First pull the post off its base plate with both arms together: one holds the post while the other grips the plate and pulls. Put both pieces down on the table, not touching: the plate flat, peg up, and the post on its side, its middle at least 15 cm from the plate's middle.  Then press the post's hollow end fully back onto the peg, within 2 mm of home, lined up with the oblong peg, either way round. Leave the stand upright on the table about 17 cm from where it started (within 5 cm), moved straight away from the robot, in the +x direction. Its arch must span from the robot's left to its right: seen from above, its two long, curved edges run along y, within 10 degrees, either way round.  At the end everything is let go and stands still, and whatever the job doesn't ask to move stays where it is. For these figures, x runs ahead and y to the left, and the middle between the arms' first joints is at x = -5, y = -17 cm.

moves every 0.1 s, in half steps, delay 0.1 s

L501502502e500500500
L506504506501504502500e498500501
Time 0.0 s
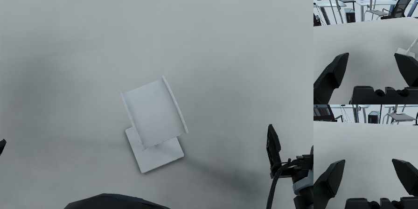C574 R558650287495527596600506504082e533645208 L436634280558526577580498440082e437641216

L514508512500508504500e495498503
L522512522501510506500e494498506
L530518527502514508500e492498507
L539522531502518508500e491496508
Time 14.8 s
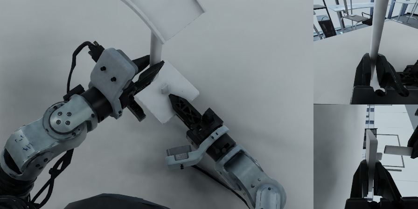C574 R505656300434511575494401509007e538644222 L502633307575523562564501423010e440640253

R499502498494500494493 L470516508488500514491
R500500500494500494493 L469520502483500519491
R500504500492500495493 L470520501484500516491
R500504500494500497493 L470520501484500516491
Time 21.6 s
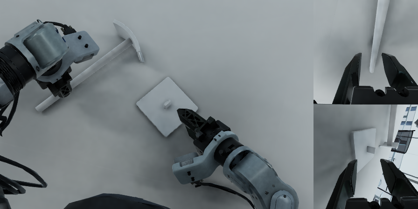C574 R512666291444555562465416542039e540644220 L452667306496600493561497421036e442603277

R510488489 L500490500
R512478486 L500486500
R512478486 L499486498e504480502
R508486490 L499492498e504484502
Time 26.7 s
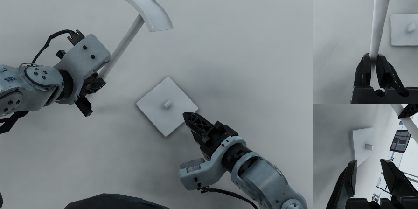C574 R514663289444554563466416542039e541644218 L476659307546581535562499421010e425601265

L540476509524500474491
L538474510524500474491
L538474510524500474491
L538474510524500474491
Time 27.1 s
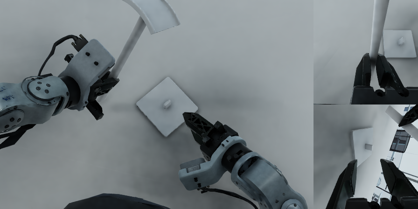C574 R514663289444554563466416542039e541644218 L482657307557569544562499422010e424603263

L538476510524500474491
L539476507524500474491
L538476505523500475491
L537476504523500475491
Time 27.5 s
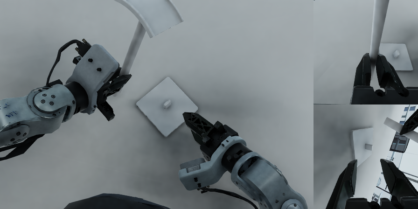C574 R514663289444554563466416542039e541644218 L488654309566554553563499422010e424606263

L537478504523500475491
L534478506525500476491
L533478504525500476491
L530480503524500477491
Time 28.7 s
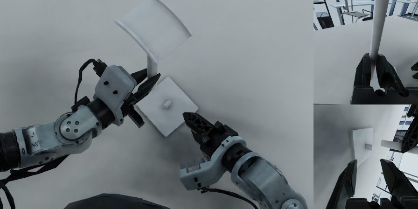C574 R514663289444554563466416542039e541644218 L501651308575522563564500423010e428619263

L515490489505502497491
L513494487
L512494488
L512494488
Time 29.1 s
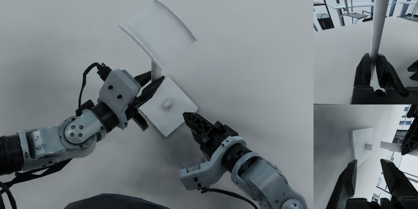C574 R514663289444554563466416542039e541644218 L503650307575521563564501424010e429621263

L513496487
L513498487
L513496487
L513494487
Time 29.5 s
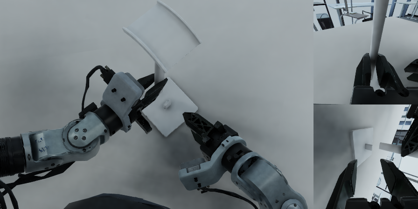C574 R514663289444554563466416542039e541644218 L505650306575521563565501424010e430622263

L512494486502502496491
L515494486
L513494487
L510494489
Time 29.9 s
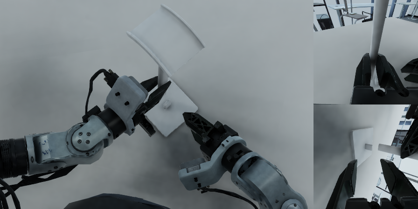C574 R514663289444554563466416542039e541644218 L506650305575520564565501424010e430623263

L507494491
L507496491
L505496492
L505496492
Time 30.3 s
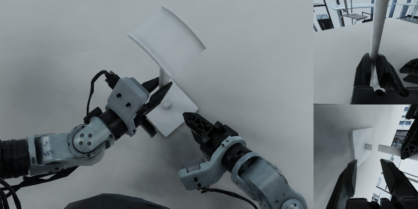C574 R514663289444554563466416542039e541644218 L507650304575519564565501424010e430623263

L504498495
hold
hold
hold
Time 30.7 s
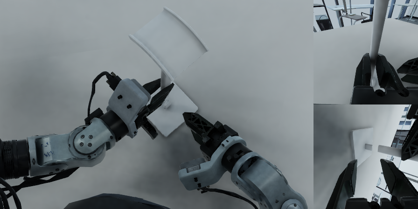C574 R514663289444554563466416542039e541644218 L507650303575519563564501423010e431623263

hold
L501502495
L504506491
L504508491
L504508491
L501508495
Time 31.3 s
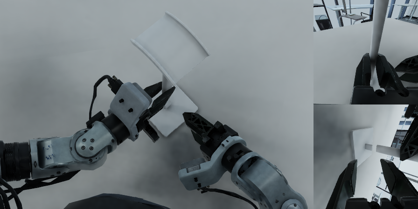C574 R514663289444554563466416542039e541644218 L508650302575519563564501423010e431624263

L502508496
L502510499
L500512500
L498510501
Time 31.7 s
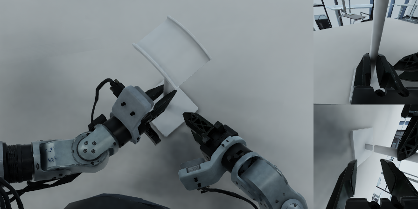C574 R514663289444554563466416542039e541644218 L508652301576519563564501423010e431625262

L498508501
L497506499
L499506498
L501506497
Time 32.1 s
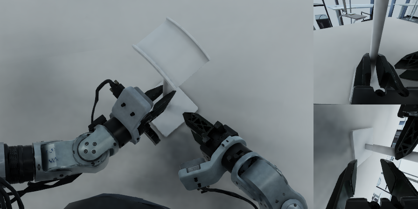C574 R514663289444554563466416542039e541644218 L508653301575519563564501423010e432626262

L501504497
L500504496
L500504496
L501504495
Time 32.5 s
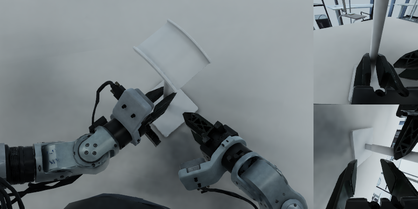C574 R514663289444554563466416542039e541644218 L508653301575519563564501423010e432626262

L501506495
L500510496
L499512498
L499512498
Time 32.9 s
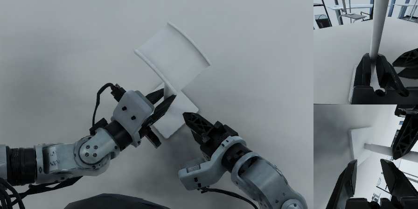C574 R514663289444554563466416542039e541644218 L508654300575518563564501423010e432627262

L499506498
L499504498
hold
hold
hold
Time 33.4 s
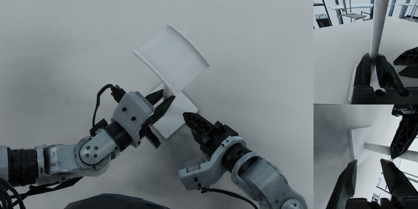C574 R514663289444554563466416542039e541644218 L508655300575518564565501424010e432627261

L500506500
L500510500
L500512500
L500510500
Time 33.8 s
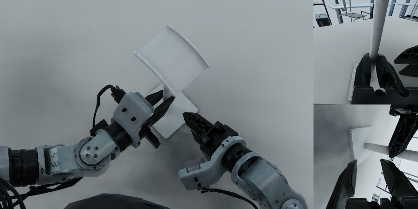C574 R514663289444554563466416542039e541644218 L508656300575519563565501424010e432628261

L500508500
L500510500
L500512500499500503491
L500512500
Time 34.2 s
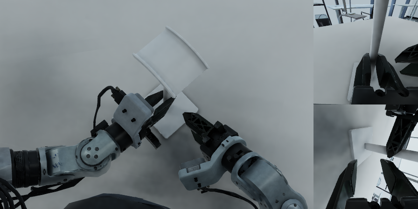C574 R514663289444554563466416542039e541644218 L508657300575518564565501424010e433629261

L500516500496500505491
L500518500496500505491
L500516500496500505491
L500512500
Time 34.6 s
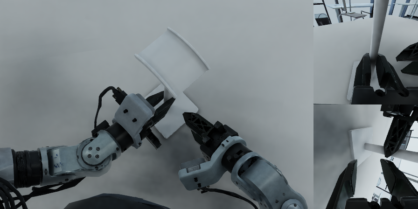C574 R514663289444554563466416542039e541644218 L509658300575519563564501424010e433629261

L500508500
L497508499
L497508499
L499508498
L499508498
L497508499
L499508498
L499506498
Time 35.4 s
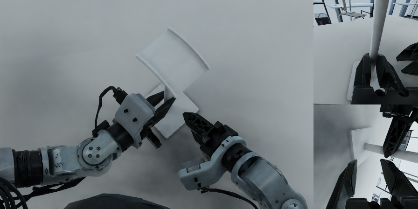C574 R514663289444554563466416542039e541644218 L509658301575519563564501424010e433629261

L499506498
L499506498
L499504498
L499504498
L499504498
L499504498
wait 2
L497490499
L497478499502500499491
L499468498
L503458501504500495491
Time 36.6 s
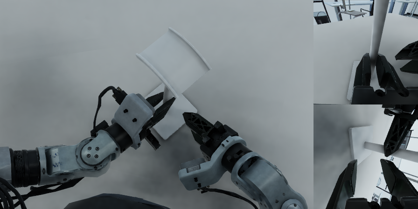C574 R514663289444554563466416542039e541644218 L508658300575522563564501423010e432628261

L505450504505500492491
L507450508507500489491
L508452509509500488491
L509458511509500488491
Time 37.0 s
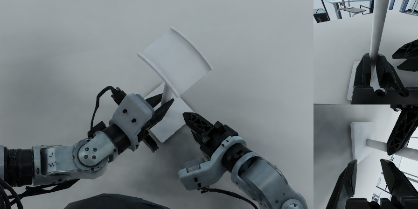C574 R514663289444554563466416542039e541644218 L507656299575525562564501423010e431626261

L507462512509500488491
L507462512509500488491
L507462512510500489491
L505470509507500491491
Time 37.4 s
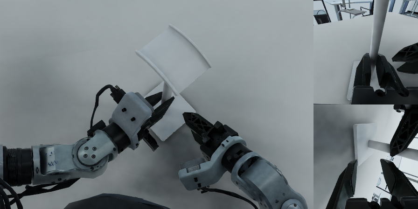C574 R514663289444554563466416542039e541644218 L508655299575523563564501423010e431626262

L505480504504500495491
L503490501
L503496501
hold
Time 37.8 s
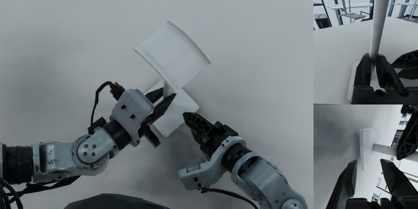C574 R514663289444554563466416542039e541644218 L508652300575519563564501423010e431625262

hold
R510496497 L502500511502492499491
R521492492 L503502521500484500491
R528488488 L502504531500480500491
R522488490 L498508529499482503491
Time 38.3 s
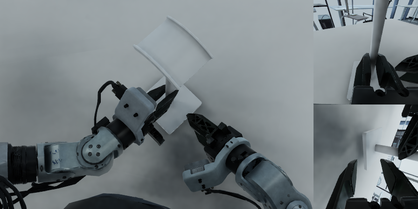C574 R516663288444555563465416542039e542643217 L509651302572518567568500426010e433627263

R522488490 L497510530499480503491
R526486489 L498510532499478503491
R531486489 L500508532499476503491
R524486490 L498508529498480504491
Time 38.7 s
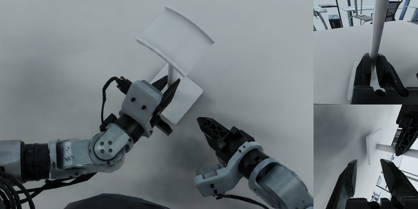C574 R521661286444555562465416542039e546642216 L510651307564517575576500435010e437629264

R524488490 L498508529498480504491
R526488489 L497510530498480504491
R528488488 L498510529498480501491
R526490489 L497510530499480503491
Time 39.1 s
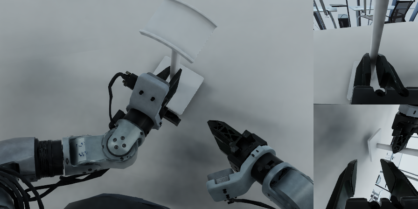C574 R525659284444554562465416542039e549641214 L511652312555518582583500444010e441631265

R519494493 L498506520499486503491
R511496498 L498504520499488503491
R507498500 L499506519498488501491
R507500500 L500506521498486501491
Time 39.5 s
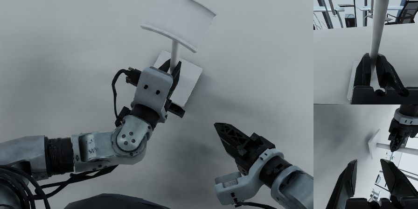C574 R527658283444554562465416541039e550640213 L511653315547518586588501452010e445633266

R505500501 L499506519499486503491
R505500501 L499506519499488503491
R504500500 L498506517499490503491
L499504514499492503491
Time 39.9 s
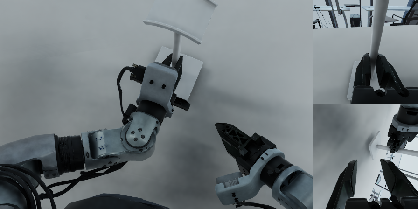C574 R528658283444554563465416542039e551640213 L511653318541518590591500458010e448634266

L500502512498492501491
L502504511498492501491
L500504512498492501491
L501504513499492503491
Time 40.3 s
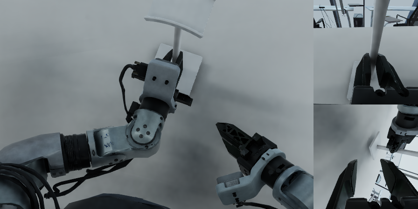C574 R528658283444554563466416542039e551640213 L511653320536518591593500463010e451634266

L501502513499492503491
L503504512499492503491
L500504512498492501491
L500504512498492501491
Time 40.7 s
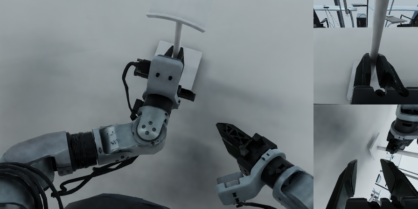C574 R528658283444554563466416542039e551640213 L511654322532518593595501467010e453635267

L501502513498492501491
L503502512498492501491
L501502509499494503491
L500502504
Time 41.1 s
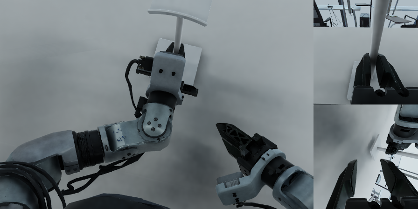C574 R528658283444554563466416542039e551640213 L511654324528519594596501472010e455635267

hold
hold
hold
hold
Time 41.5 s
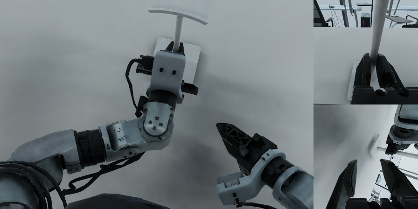C574 R528658283444554563466416542039e551640213 L511654325526519595596501473010e456635267

hold
hold
hold
L502512499
L500522500
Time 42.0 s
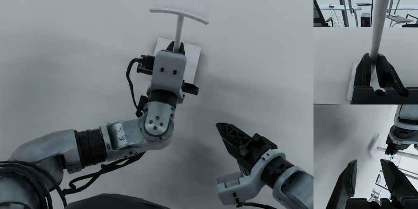C574 R528658283444554563466416542039e551640213 L511654325526519595596502473010e456635267

L500522500
L497518499
L499510498
L499506498
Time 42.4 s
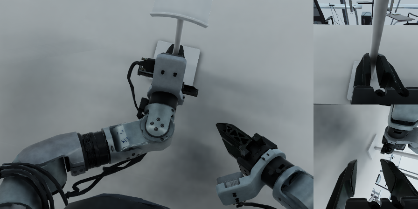C574 R528658283444554563466416542039e551640213 L511658325526520595596502474010e457636266

L501502497502502499521
L501502497502502499521
L499504498500500500516
L498504497
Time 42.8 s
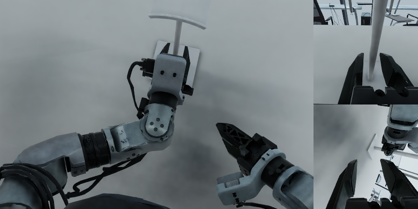C574 R528658283444554563466416542039e551640213 L511658325526519595596501473029e458636266

L499504498
hold
hold
L497500490500500500540
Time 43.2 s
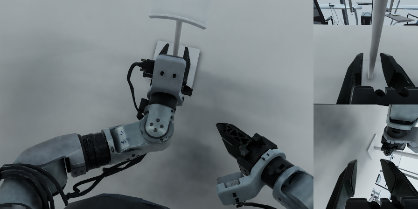C574 R528658283444554563466416542039e551640213 L511658325526519595596501473030e457636266

L495500480500500500540
L496496474500502500537
L497496476500502500518
L497496479500500500507
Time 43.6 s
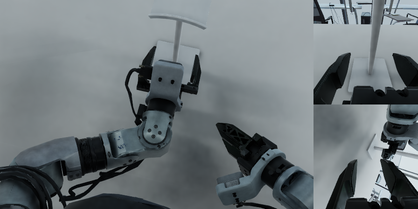C574 R528658283444554563466416542039e551640213 L511658322526519595596501473078e456637265

L498496480
L497496483
L496498486
L496500489
